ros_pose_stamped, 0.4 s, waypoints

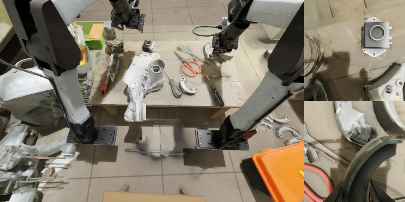R 413 -294 93, 29 -3 -96, -12 -99 0, 27. L 458 124 180, 43 -9 -90, -19 -98 1, 93. Camera -89 2 551, 43 4 -90, 4 -100 -2
right_pose: {position: {x: 0.4128, y: -0.2944, z: 0.0932}, orientation: {x: 0.988, y: -0.059, z: 0.146, w: 0.008}}
right_gripper: {position: 0.0267}
left_pose: {position: {x: 0.4576, y: 0.1245, z: 0.1798}, orientation: {x: 0.971, y: -0.091, z: 0.221, w: 0.024}}
left_gripper: {position: 0.0926}

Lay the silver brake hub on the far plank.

right_pose: {position: {x: 0.5215, y: -0.2599, z: 0.0932}, orientation: {x: 0.975, y: -0.146, z: 0.162, w: 0.029}}
right_gripper: {position: 0.0000}
left_pose: {position: {x: 0.4382, y: 0.1597, z: 0.1978}, orientation: {x: 0.973, y: 0.000, z: 0.230, w: -0.001}}
left_gripper: {position: 0.0977}
